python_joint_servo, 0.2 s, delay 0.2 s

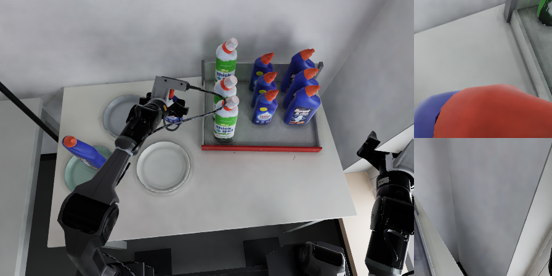R joints -24 48 -56 -12 41 12, 229 -431 345, 76 -46 -46, -52 -86 0, 93. L joints -24 107 -89 1 28 -5, 488 91 170, 64 -22 -74, -33 -95 0, 68. Camera 18 12 974, 39 -3 -92, -8 -100 0
right.servo_j([-0.427, 0.841, -0.969, -0.215, 0.708, 0.208])
right.gripper.move(0.093)
left.servo_j([-0.427, 1.869, -1.549, 0.012, 0.494, -0.088])
left.gripper.move(0.068)

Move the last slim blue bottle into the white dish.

right.gripper.move(0.094)
left.servo_j([-0.428, 1.893, -1.484, 0.007, 0.404, -0.083])
left.gripper.move(0.045)
